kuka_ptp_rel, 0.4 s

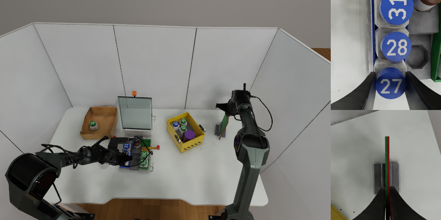R joints -10 125 -114 -3 61 9, 523 -404 173, 33 -9 -94, -29 -96 -1, 4. L joints -26 97 -38 2 15 -28, 282 163 82, 32 -17 -93, -7 -99 15, 33. Camera -103 -45 923, 65 -1 -76, 1 -100 2

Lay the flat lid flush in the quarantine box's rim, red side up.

R: PTP_REL {A1 -0.03, A2 -0.82, A3 -0.61, A4 0.26, A5 1.05, A6 -0.17}
R: GRIP(0.0)
L: PTP_REL {A1 -3.26, A2 1.93, A3 -1.52, A4 10.87, A5 3.09, A6 -12.92}
L: GRIP(0.0)
